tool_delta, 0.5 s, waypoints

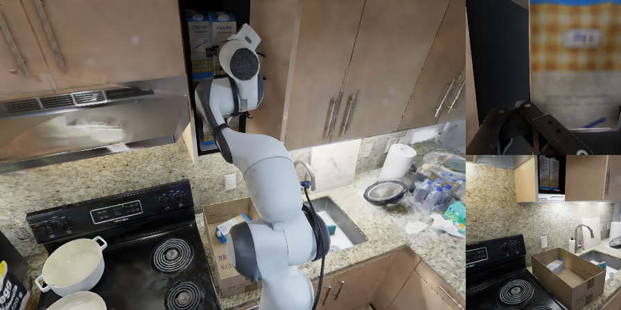R -32 210 948, -15 11 98, -99 1 -16, 67. Camera 1198, 0 57 82, 100 1 0

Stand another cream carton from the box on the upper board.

R505498499501500501461
